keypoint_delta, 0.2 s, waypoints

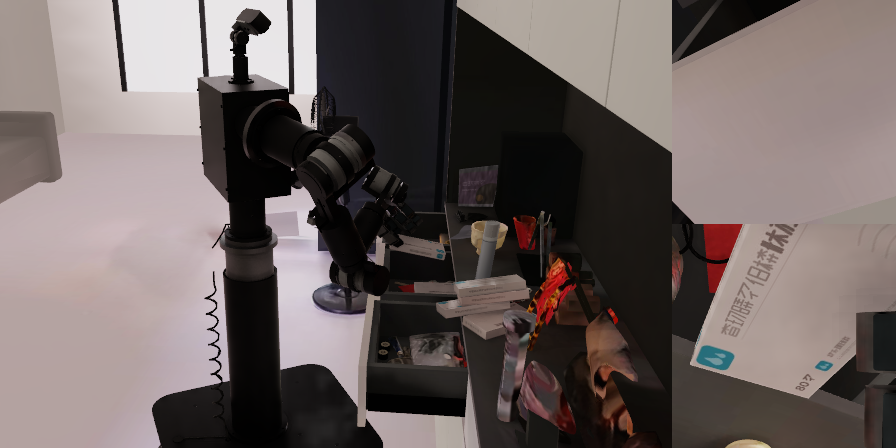R 198 751 1933, 60 77 -23, -43 6 -90, 47, tips -104 -52 140, -137 -144 126, -81 -127 133, -59 -146 125. L 56 904 2381, 73 30 61, 63 4 -77, 114, tips -112 41 144, -161 174 130, -135 196 130, -109 215 121. Base. Camera 821, 0 34 94, 100 0 0

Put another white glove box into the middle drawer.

R508540516500498491501497500t499500500i500500500m500500500r500500500 L500500500500500500500500500t500500500i500500500m500500500r501499500 B500500500
